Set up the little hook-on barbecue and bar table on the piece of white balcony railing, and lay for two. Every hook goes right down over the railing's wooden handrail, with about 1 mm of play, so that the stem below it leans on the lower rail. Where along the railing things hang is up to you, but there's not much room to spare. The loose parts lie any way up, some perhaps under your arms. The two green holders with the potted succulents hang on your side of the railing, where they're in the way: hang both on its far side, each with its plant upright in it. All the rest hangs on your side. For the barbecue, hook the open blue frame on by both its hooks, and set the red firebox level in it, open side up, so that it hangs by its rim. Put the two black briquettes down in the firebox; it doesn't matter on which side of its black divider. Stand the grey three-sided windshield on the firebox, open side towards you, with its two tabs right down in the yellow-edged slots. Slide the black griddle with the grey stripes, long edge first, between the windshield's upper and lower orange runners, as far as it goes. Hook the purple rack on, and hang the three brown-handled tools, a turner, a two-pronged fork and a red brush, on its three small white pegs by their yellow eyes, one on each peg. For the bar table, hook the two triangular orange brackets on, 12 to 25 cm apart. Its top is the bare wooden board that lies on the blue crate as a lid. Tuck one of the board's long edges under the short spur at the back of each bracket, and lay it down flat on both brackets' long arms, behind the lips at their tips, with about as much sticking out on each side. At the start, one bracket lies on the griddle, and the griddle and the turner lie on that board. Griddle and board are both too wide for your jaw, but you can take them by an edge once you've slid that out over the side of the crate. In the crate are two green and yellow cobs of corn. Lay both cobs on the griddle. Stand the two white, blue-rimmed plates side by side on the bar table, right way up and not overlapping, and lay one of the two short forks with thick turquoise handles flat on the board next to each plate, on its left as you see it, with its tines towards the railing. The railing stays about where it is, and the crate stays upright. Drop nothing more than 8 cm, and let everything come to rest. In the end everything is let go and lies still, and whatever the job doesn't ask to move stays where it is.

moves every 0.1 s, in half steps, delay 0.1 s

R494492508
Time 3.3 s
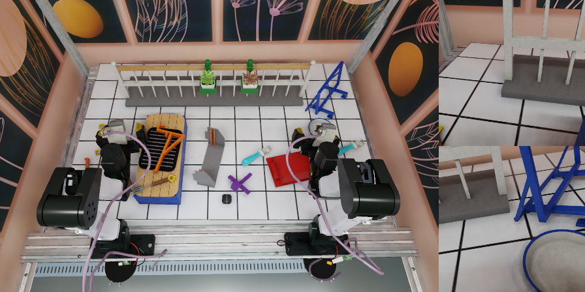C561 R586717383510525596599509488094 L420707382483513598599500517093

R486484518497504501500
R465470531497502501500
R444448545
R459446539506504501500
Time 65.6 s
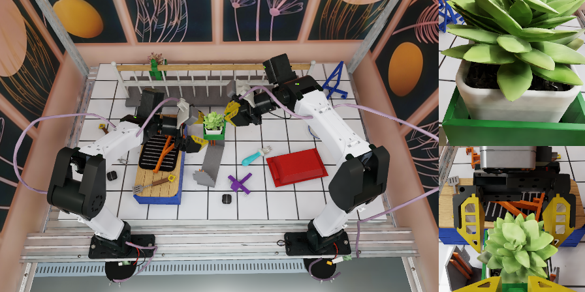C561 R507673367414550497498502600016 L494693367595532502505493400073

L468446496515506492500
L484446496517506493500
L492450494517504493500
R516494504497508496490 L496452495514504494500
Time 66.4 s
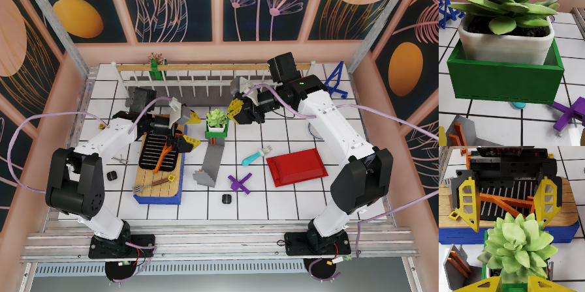C561 R511670369414550502503502600016 L489691367595532501503493400073

R541448533501536494490 L497468501512502495500
R543454546501542494490 L500486500
R540468549499540493490
R543464564501546494490 L500506500
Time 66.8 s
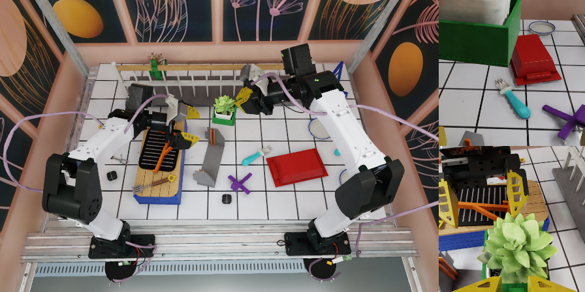C561 R516662373415550516518499598016 L489686367596529502502500400073

R543456573505550496490 L500506500
R535460566506544497490 L500506500
R534470580505548496490 L500506500
R536482594501552494490 L500506500
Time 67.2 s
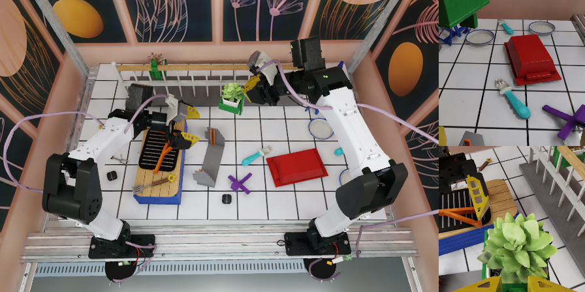C561 R521658380420552530535500594016 L489686367596529502502500400073

R530486584503544495490 L500506500
R535486596505548496490 L500506500
R538490602503554495490 L500506500
R542486616503562495490 L500506500
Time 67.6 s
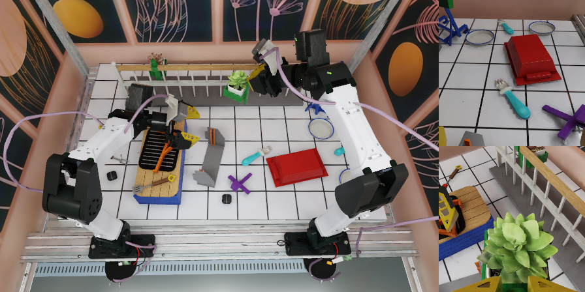C561 R524654387427553543551500586016 L489686367596529502502500400073

R548478623506566497490 L500506500
R552478623507568499490 L500506500
R553480621509568500490 L500506500
R555480622509568500490 L500506500
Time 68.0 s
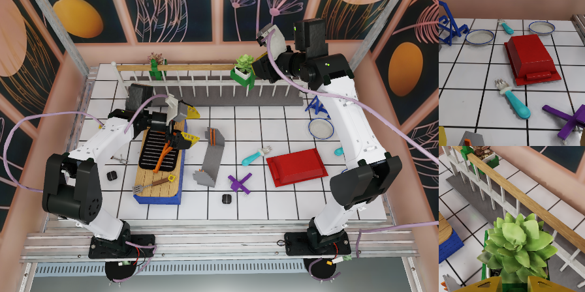C561 R529651399440553560570500571016 L489686367596529502502500400073

R555478622511568501490 L500504500
R557480622513570505490 L500504500
R559484618513570505490 L500504500
R563492620515570506490 L500504500
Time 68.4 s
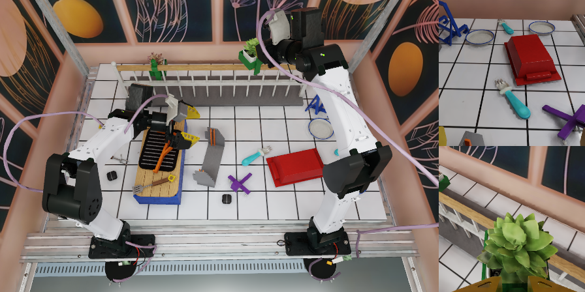C561 R533648410454552572584500554016 L489686367596529502502500400073

R565494624516568504490 L500504500
R557498601514556503490 L500504500
R555504600517554502490
R558508604517554502490
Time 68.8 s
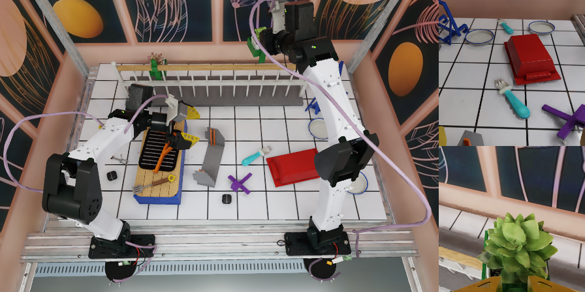C561 R538649423472551581595501532016 L489686367596529502502500400073

R555504600519550503490
R552514603521548502490
R549524599521548502490
R542530582523542503490
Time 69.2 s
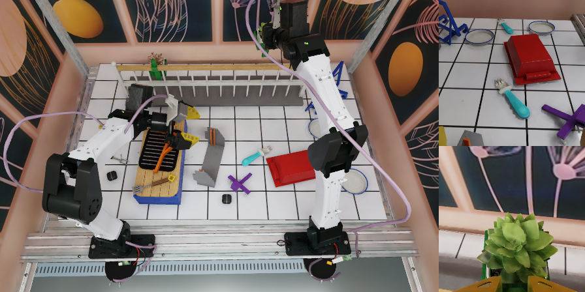C561 R543654434486548586599502516016 L489686367596529502502500400073

R538538565524534502490
R528552537522526501490
R522554514521522500490
R520520497524518502490
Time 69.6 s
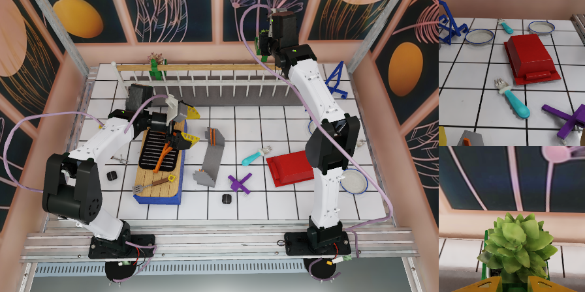C561 R544671441492550586600501508016 L489686367596529502502500400073

R519478494532518504490
R517448498534516505490
R515448501532516504490
R512460504526516503490
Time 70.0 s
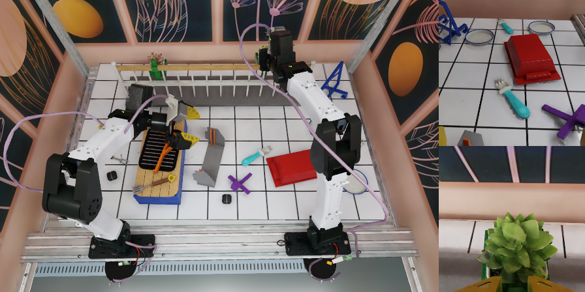C561 R545681438493550586600501507016 L489686367596529502502500400073

R511476501521516500490
R511484501516516500490
R511480501516514500490
R512472502516516500490
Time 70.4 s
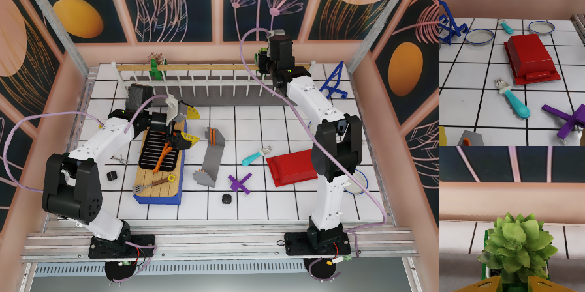C561 R545683437493549587600501507016 L489686367596529502502500400073

R513472500514516499490
R513476500513514498490
R514482499513514498490
R514482499511514497490
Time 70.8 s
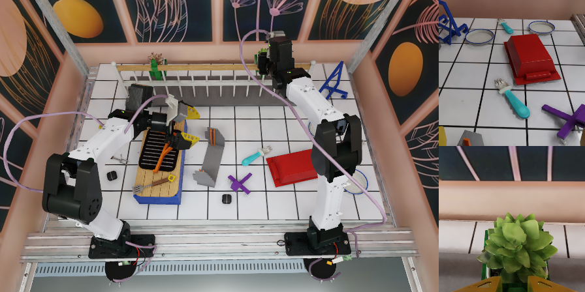C561 R545684437493548587600502507016 L489686367596529502502500400073

R514480499511514497490
R514480499511514497490
R514480499509514496490
R514480499509514496490
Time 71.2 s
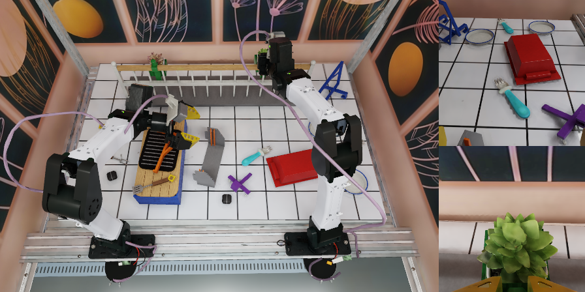C561 R545684437493548588600502507016 L489686367596529502502500400073

R514480499509514496490
R514480499508514498490
R514480499508512498490
R513480500507510499490
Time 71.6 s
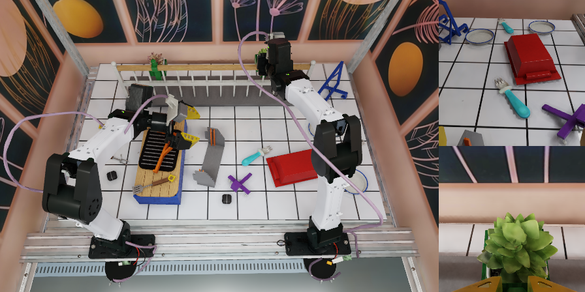C561 R545684437495547588600501505016 L488686367596529502502500400073

R511484501504508500490
R505490503
hold
R495504504
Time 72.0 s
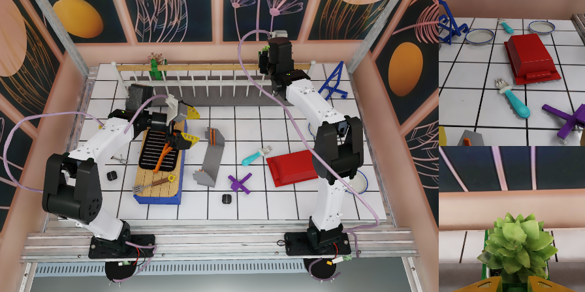C561 R547681437500544590600500500016 L488686367596529502502500400073

R495504504
R495504504
R495504504
R495504504
R497504505
R498502504
R498502504
R498502504
R498502504
R498502504
R498504504
R498506504
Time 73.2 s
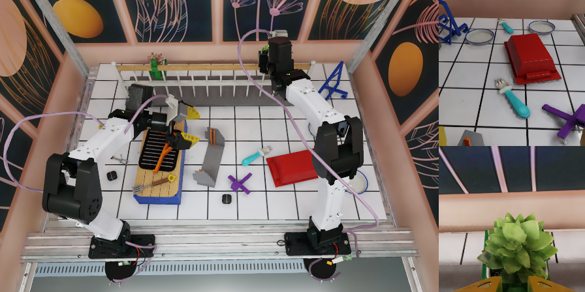C561 R547680437500544590600500500015 L489686367596529502502500400073

R498508504
R497508501
R499512502
R499512502
